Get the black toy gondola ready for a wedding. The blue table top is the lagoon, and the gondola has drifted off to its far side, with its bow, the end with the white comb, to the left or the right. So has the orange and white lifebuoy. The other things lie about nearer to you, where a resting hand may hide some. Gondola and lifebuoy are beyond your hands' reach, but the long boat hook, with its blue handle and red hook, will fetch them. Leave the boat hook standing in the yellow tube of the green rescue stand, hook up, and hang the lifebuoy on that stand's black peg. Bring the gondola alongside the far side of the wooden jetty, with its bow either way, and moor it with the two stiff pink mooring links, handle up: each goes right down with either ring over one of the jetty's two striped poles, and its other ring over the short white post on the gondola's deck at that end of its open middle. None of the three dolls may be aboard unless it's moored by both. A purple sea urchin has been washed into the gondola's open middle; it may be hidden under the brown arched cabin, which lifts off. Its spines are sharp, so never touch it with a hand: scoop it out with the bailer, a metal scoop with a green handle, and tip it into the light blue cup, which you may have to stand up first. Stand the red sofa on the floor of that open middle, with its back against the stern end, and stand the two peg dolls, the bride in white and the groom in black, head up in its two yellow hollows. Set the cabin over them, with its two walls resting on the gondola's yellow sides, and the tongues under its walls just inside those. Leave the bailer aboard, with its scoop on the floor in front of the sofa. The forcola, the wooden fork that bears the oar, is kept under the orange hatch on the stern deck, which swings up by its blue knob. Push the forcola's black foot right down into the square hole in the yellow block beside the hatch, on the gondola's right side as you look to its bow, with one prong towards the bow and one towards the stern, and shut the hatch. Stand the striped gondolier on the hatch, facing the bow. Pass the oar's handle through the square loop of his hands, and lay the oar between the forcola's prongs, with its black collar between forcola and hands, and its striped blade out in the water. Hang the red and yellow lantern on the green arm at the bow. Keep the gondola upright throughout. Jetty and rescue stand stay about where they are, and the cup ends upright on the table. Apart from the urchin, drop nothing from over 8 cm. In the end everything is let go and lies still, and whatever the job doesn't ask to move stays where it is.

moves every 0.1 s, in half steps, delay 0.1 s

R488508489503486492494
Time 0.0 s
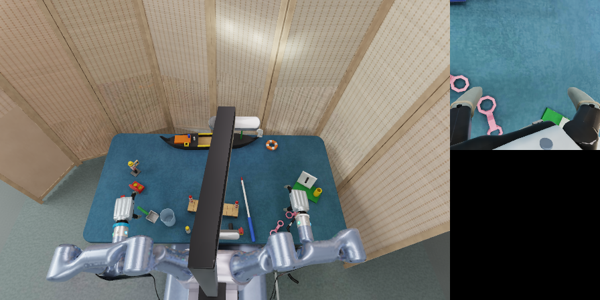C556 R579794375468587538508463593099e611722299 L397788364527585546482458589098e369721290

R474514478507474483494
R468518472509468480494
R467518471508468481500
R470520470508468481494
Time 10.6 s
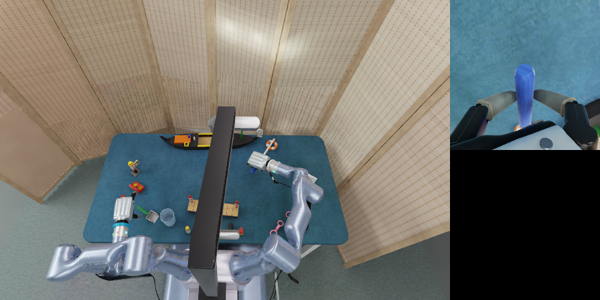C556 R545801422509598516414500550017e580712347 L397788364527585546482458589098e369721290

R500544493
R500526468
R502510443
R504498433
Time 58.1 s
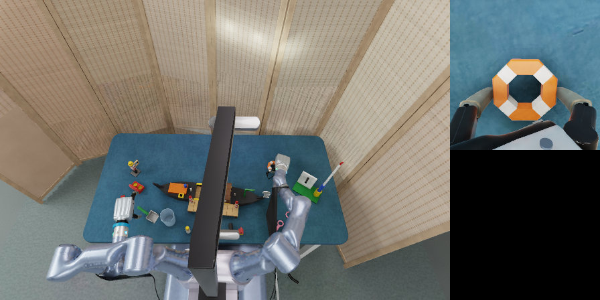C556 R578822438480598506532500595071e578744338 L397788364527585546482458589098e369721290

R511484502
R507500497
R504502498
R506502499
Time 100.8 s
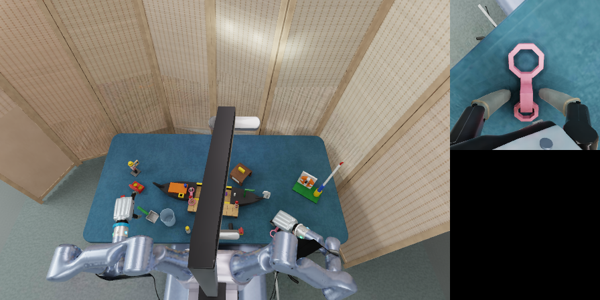C556 R573828348500600500422500563033e599745270 L397788364527585546482458589098e369721290

R499500502500500500469
R500500500500500500493
R500500500500500500493
R498500499500500500493
R498486499
R500472500
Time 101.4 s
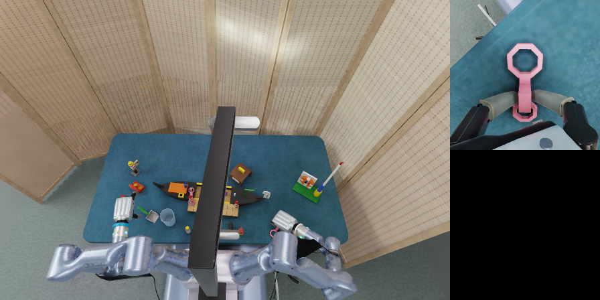C556 R573827348500600500422499563011e599744270 L397788364527585546482458589098e369721290

R504454498
R507442497
R507462497
R508488498
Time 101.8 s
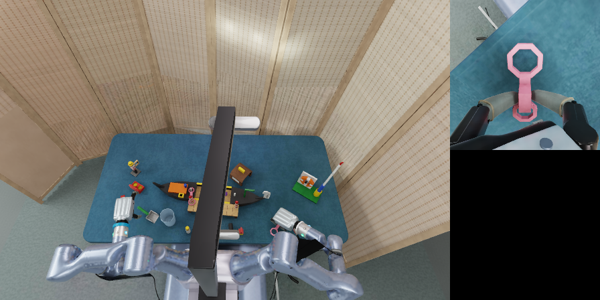C556 R572819348499600500422499563011e601740268 L397788364527585546482458589098e369721290

R504500498
hold
hold
R504502498
R504502498
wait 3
R468474519500486500493
R434450540500474500493
R416434554503466499493
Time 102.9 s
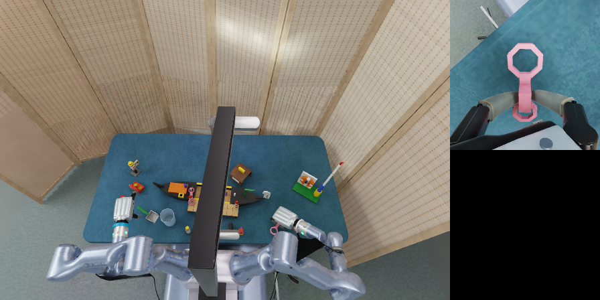C556 R569815350499600499419500559011e603737271 L397788364527585546482458589098e369721290

R421438550502466497493
R421438553502466497493
R421438553501466498493
R419438552501466498493
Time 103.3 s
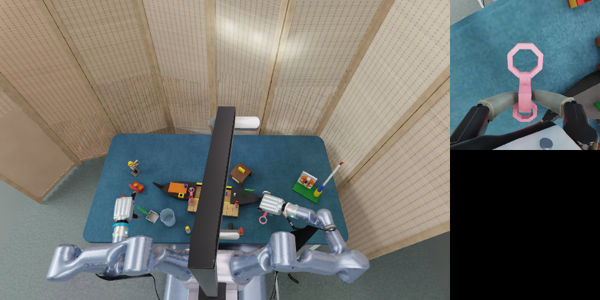C556 R552802361499600500408500539011e609731287 L397788364527585546482458589098e369721290

R418436551501466498493
R428448546503470499493
R439462541503474499493
R447474532500478500493
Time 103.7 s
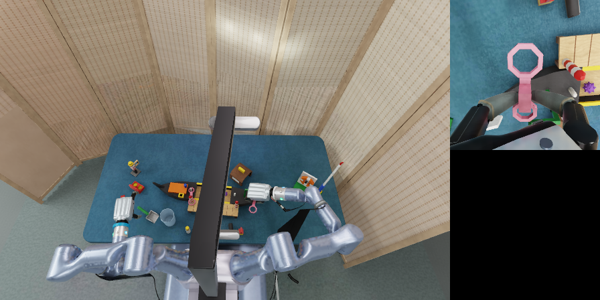C556 R538791370500600500402500519011e608726308 L397788364527585546482458589098e369721290

R442488533500478500493
R439502534500478500493
R446508526499480502493
R459516518499484502493
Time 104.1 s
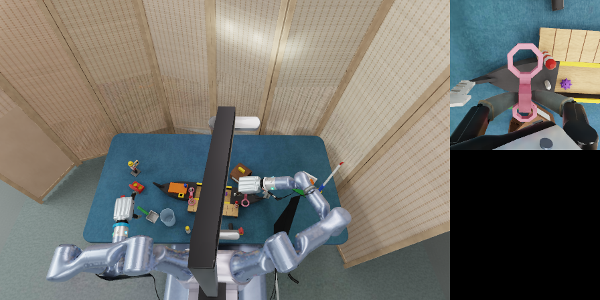C556 R527789377500600501400500504011e602727323 L397788364527585546482458589098e369721290

R468520515499488502493
R473520511500490500493
R477516509500492500493
R481514504500492500493
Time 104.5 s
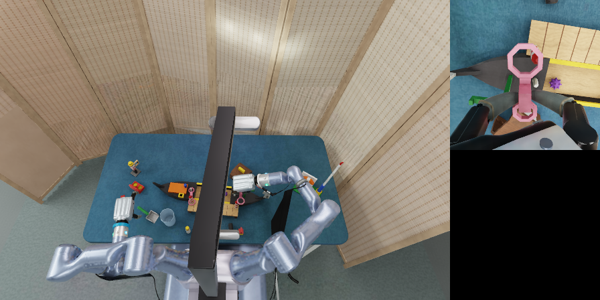C556 R522793381500600501400500497011e596730331 L397788364527585546482458589098e369721290

R485512504
R486510503499496502493
R488508504499496502493
R486508503498494499493
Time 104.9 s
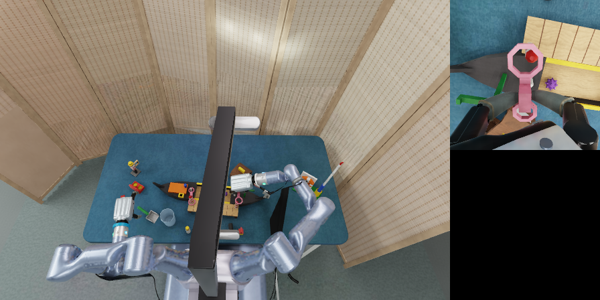C556 R520795382500600501400500494011e592731334 L397788364527585546482458589098e369721290

R485508504
R489506502
R496504499
hold
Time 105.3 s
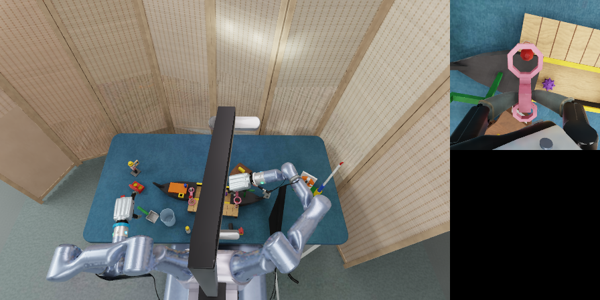C556 R518796383500600500400500492011e590732336 L397788364527585546482458589098e369721290

R497502498
R497500498
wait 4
R498520499
R498538499502498501493
R499548497
R498548496
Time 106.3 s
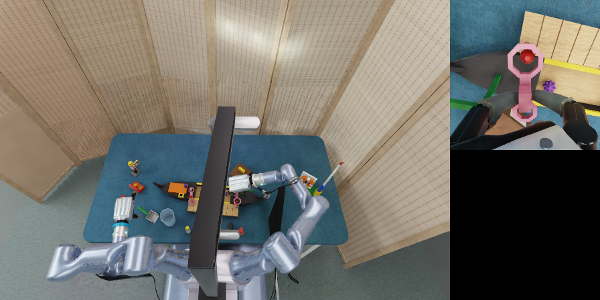C556 R518801383500600501400500491011e588734336 L397788364527585546482458589098e369721290

R498548496
R498544496
R498528496
R497524498
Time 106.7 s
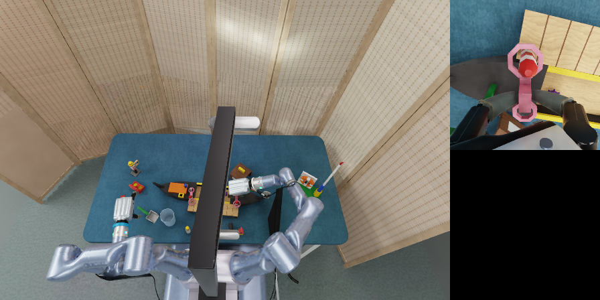C556 R518809383500600501400500491011e585739336 L397788364527585546482458589098e369721290

R498524499
R498524499
R497518498
R497514498
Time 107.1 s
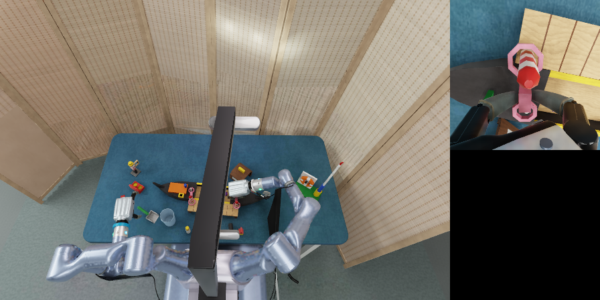C556 R518814383500600501400500491011e583742337 L397788364527585546482458589098e369721290

R499514497
R501514498
R498514499
R498512499
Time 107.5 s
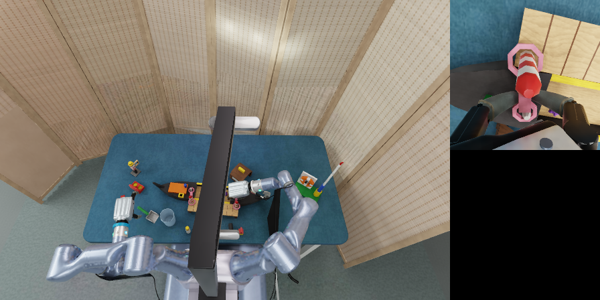C556 R518816383500600501400500491011e581743337 L397788364527585546482458589098e369721290

R498510499
R498506499
hold
hold
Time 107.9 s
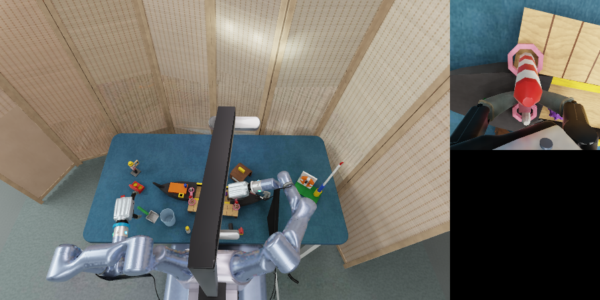C556 R518818383500600501400500491011e580744337 L397788364527585546482458589098e369721290

hold
R500500500500500500522
R500500500500500500522
R500500500500500500513
hold
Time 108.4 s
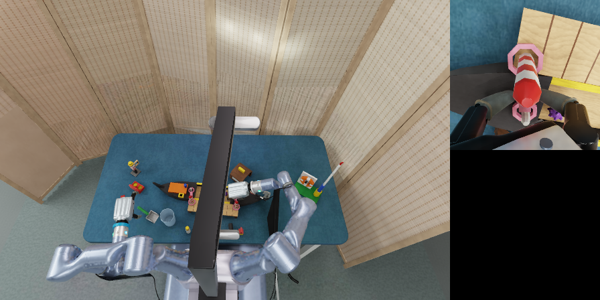C556 R517818383500600501400500491022e580744337 L397788364527585546482458589098e369721290

hold
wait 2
R500484500
R500466500
R503450502
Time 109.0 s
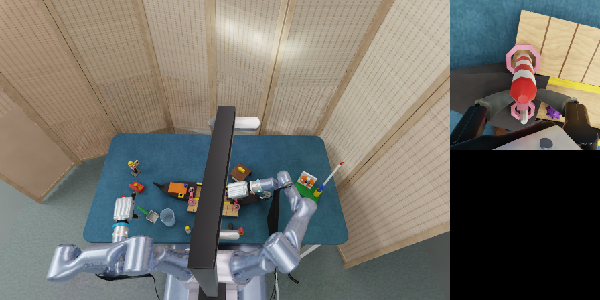C556 R517816382500600500400500490022e581743337 L397788364527585546482458589098e369721290

R508446503500502500500
R509452494496510502505
R511460488494520506505
R512470479491530506505
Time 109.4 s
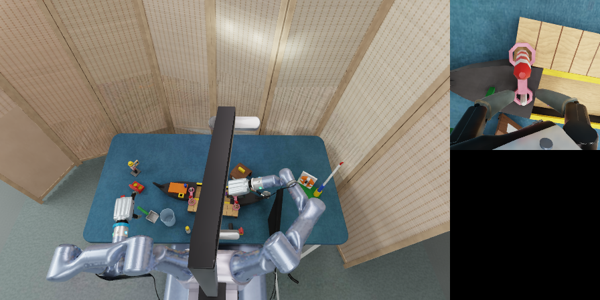C556 R517806381498600497400498495024e588739334 L397788364527585546482458589098e369721290

R515474474490536508500
R516480472490534508505
R515484474489534509505
R512484475489532509506
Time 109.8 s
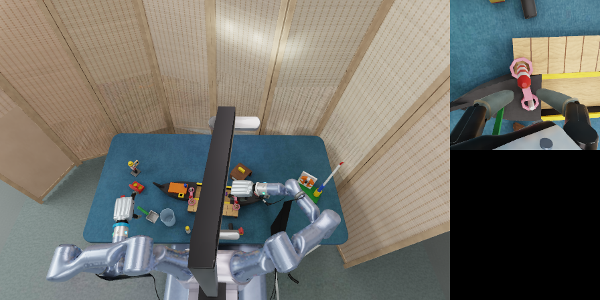C556 R518801375491599491402493518026e599737321 L397788364527585546482458589098e369721290

R512484472488532507505
R512486475488532507505
R512490475491530506500
R513494473488530507506
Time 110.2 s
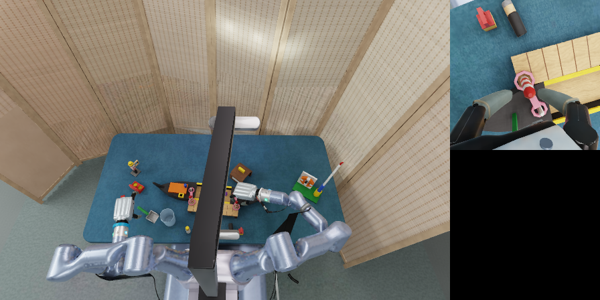C556 R520797370482597486409489539030e605736309 L397788364527585546482458589098e369721290

R512496472488530507505
R513500473488532507505
R512500472488532507505
R512502472487532508505
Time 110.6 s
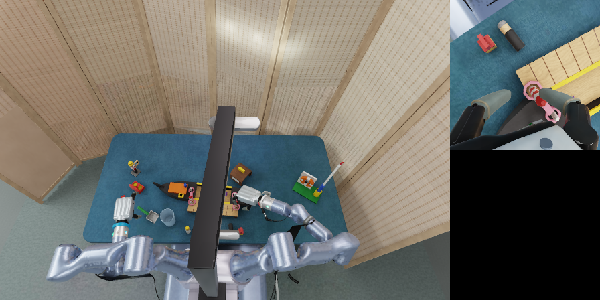C556 R521796364474595483420488558033e608734298 L397788364527585546482458589098e369721290

R512504472487532508500
R513508470487534508500
R511510469487534508500
R510512468487534508505
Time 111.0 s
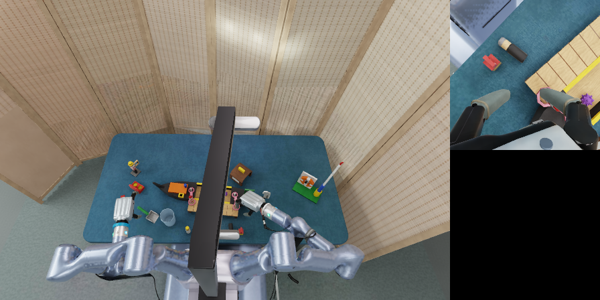C556 R523797359464592482435490576034e608734287 L397788364527585546482458589098e369721290

R507514468486534510505
R507516468486536510505
R508518470486536510500
R507520468486534510500
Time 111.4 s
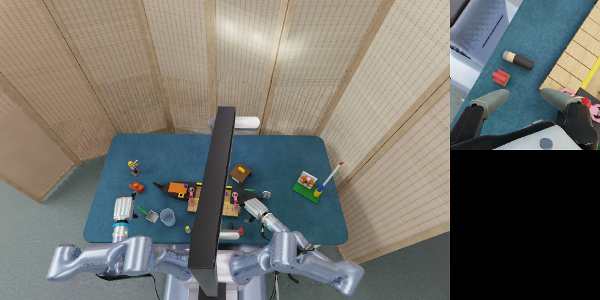C556 R525800353454587484456494589037e604736274 L397788364527585546482458589098e369721290

R508520470487534508500
R505512482494520506500
R503510485494518506500
R504512483493520507500
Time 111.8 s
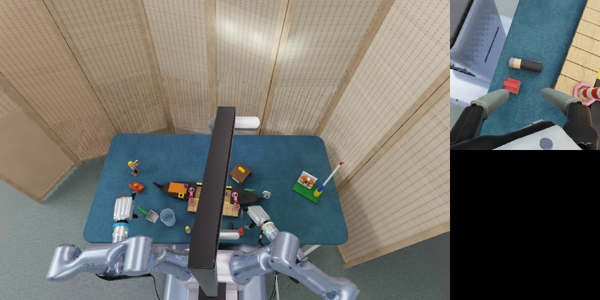C556 R526803348447584487473498596037e598739262 L397788364527585546482458589098e369721290

R503512481491520506500
R502506489495512504500
R501504491496510502505
R502506489496512502505
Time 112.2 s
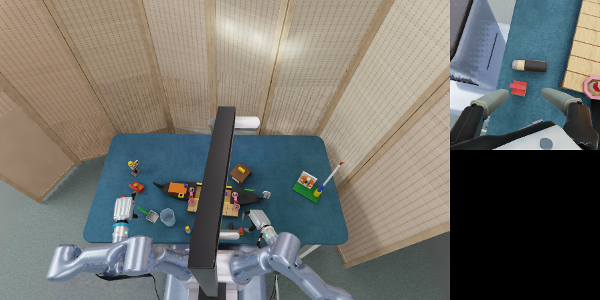C556 R527805345444582489484502599038e592740255 L397788364527585546482458589098e369721290

R502508489495514504500
R502508489495514504500
R502508489495512504500
R501506491498508503500
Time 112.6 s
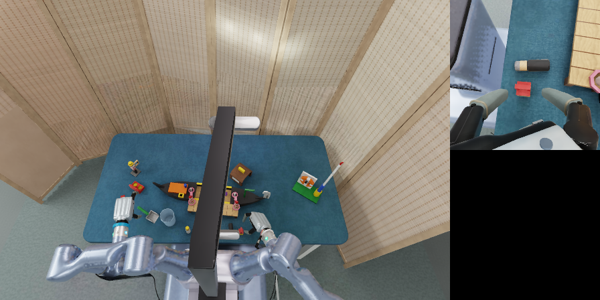C556 R527807343441580492492505600039e587741250 L397788364527585546482458589098e369721290

R501502496
Re503498502
Re510498507
R501502498
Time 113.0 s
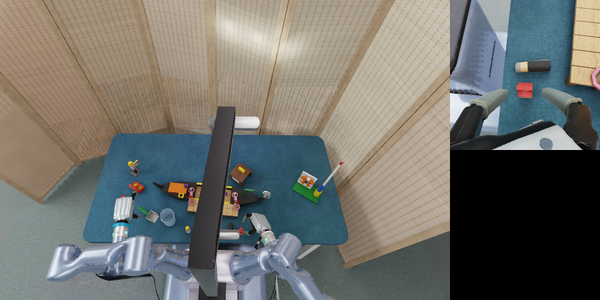C556 R527807342440579493495505600039e585741248 L397788364527585546482458589098e369721290

hold
hold
hold
R493524496
R486546496
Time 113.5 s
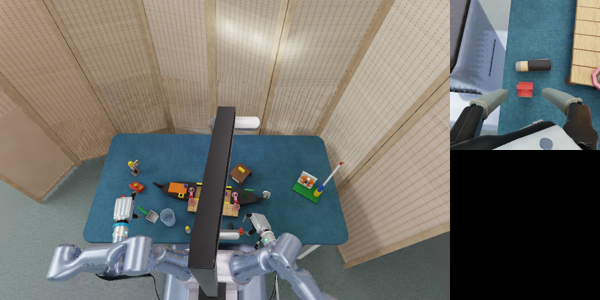C556 R527808342440580493494505600039e585741249 L397788364527585546482458589098e369721290

R485550497
R486540500e461528493
R489530502e469522496
R491528499
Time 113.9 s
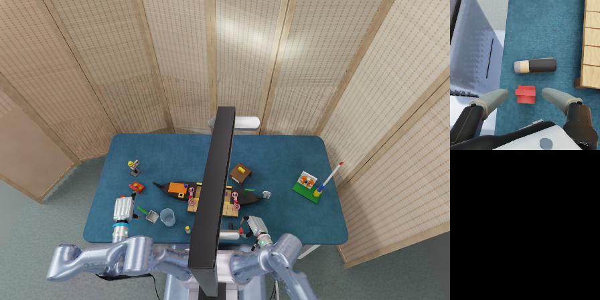C556 R524816342440579493495505600039e578746247 L397788364527585546482458589098e369721290

R494514501
R499504502
hold
hold
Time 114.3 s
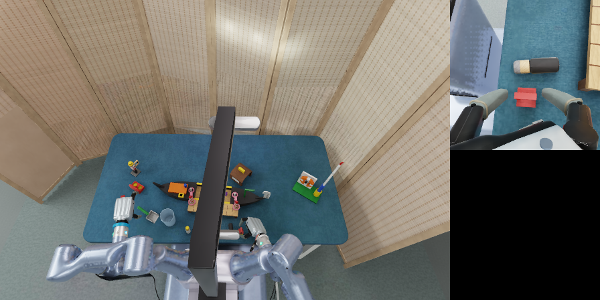C556 R523819341440580493494505600039e574748246 L397788364527585546482458589098e369721290

hold
R500500500500500500460
R500500500500500500460
R500500500500500500482
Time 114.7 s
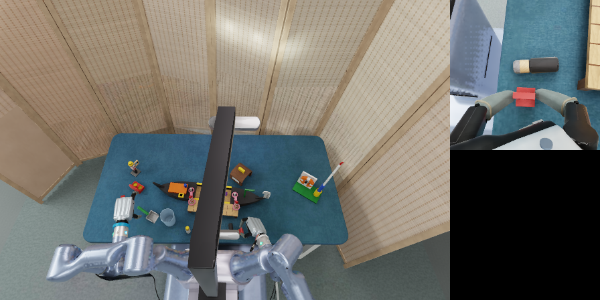C556 R523819342440580493495505600022e574748246 L397788364527585546482458589098e369721290

R500500500500500500482
R500500500500500500482
R500486500
R500472500
R500454500
R501444498
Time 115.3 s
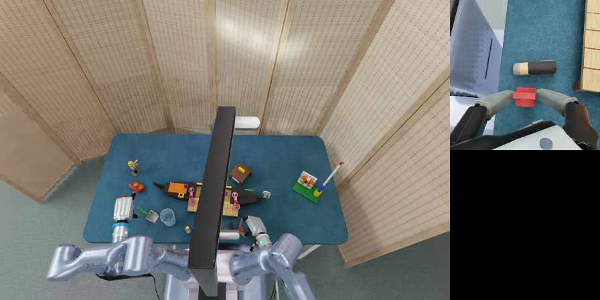C556 R523815342440580493495505600022e578747247 L397788364527585546482458589098e369721290

R502464497
R502490497
hold
hold
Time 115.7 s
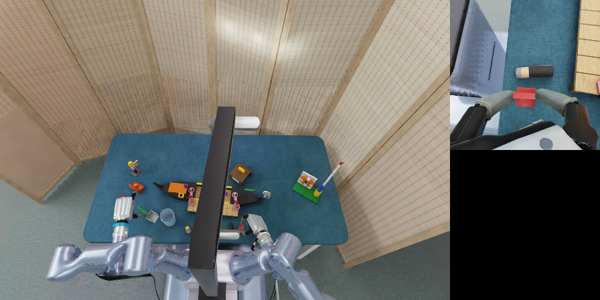C556 R523809342440580493495505600022e584743249 L397788364527585546482458589098e369721290

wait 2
R523492516504502501490
R548486532512504501490
R561486538515506496490
R559486537515506496490
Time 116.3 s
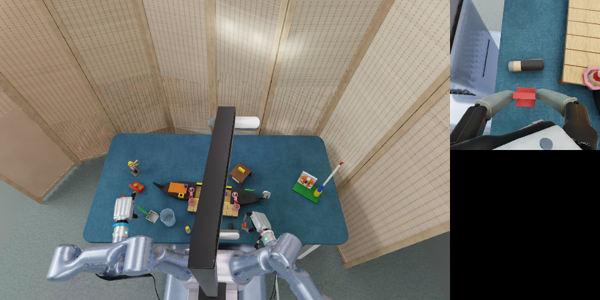C556 R529807346440580498496500600022e582743248 L397788364527585546482458589098e369721290

R557482541516506498490
R555486540514506500490
R554484541514506500490
R555480544514506500490
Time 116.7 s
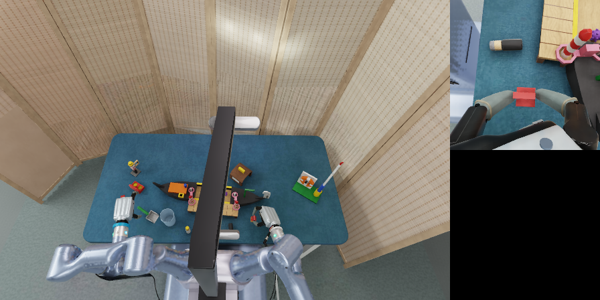C556 R540804354441580508499490599022e574746244 L397788364527585546482458589098e369721290

R546484536510506499490
R532482538504506501490
R526480547501506503490
R517478550494506498490
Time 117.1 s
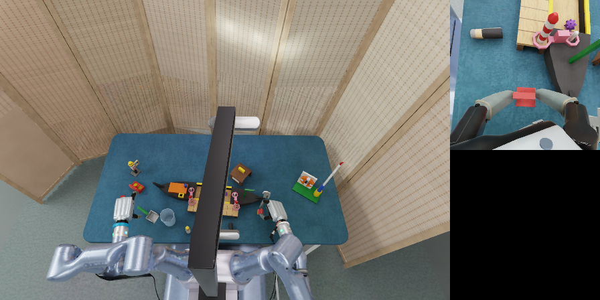C556 R548800362440579515504484599022e576749249 L397788364527585546482458589098e369721290

R503482545488504499490
R499486531489502498490
R497492522488504499490
R489492519488502499490
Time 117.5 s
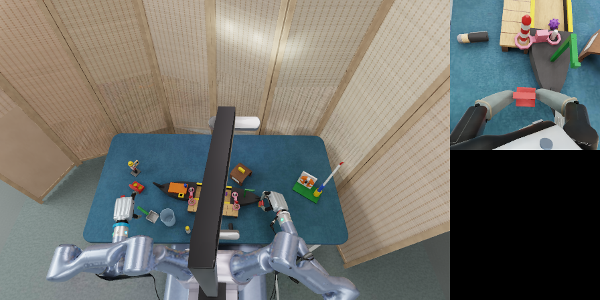C556 R549796370441579512508491599022e599740265 L397788364527585546482458589098e369721290

R488492518490502501490
R493494514492502502490
R493496510493502500490
R493496510493500500490
